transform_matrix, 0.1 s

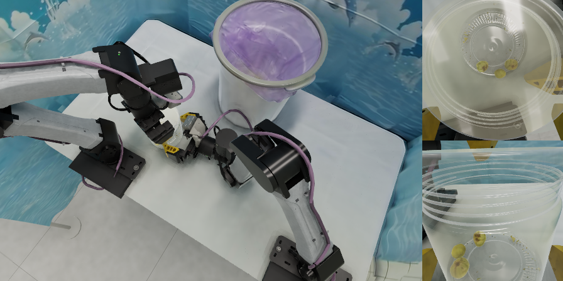R 143 180 46, -8 100 -5, 100 8 -1, 93. L 111 223 118, 5 0 -100, -33 -94 -1, 92. Camera -99 -69 758, 35 18 -92, 49 -87 1
right matrix: 0.010 0.997 -0.076 0.143 0.050 0.076 0.996 0.180 0.999 -0.013 -0.049 0.046; gripper: 0.093
left matrix: 0.942 -0.332 0.050 0.111 -0.332 -0.943 -0.003 0.223 0.048 -0.014 -0.999 0.118; gripper: 0.092

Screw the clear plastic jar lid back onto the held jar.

right matrix: 0.010 0.997 -0.076 0.143 0.050 0.076 0.996 0.180 0.999 -0.013 -0.049 0.045; gripper: 0.083
left matrix: 0.941 -0.334 0.044 0.111 -0.334 -0.942 -0.007 0.226 0.044 -0.008 -0.999 0.115; gripper: 0.088
